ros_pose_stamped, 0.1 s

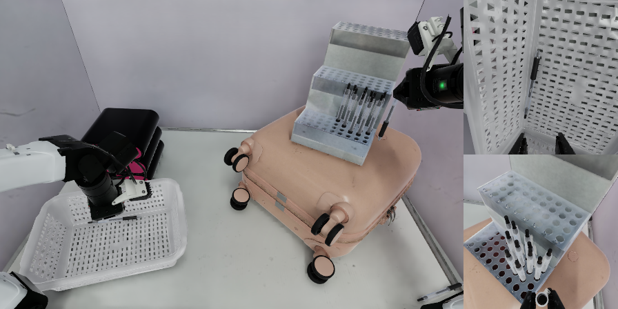R 318 -317 433, 81 12 -57, 17 -99 3, 9. L 247 308 127, 30 12 -95, -86 -39 -32, 22. Camera -176 8 685, 76 1 -65, 3 -100 2
right_pose: {position: {x: 0.3179, y: -0.3170, z: 0.4331}, orientation: {x: -0.883, y: -0.082, z: -0.461, w: 0.025}}
right_gripper: {position: 0.0087}
left_pose: {position: {x: 0.2473, y: 0.3080, z: 0.1265}, orientation: {x: -0.829, y: 0.535, z: -0.092, w: 0.134}}
left_gripper: {position: 0.0224}

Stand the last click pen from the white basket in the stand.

right_pose: {position: {x: 0.3246, y: -0.3069, z: 0.4427}, orientation: {x: -0.867, y: -0.095, z: -0.485, w: 0.054}}
right_gripper: {position: 0.0004}
left_pose: {position: {x: 0.2507, y: 0.3221, z: 0.1207}, orientation: {x: -0.771, y: 0.608, z: -0.082, w: 0.172}}
left_gripper: {position: 0.0232}
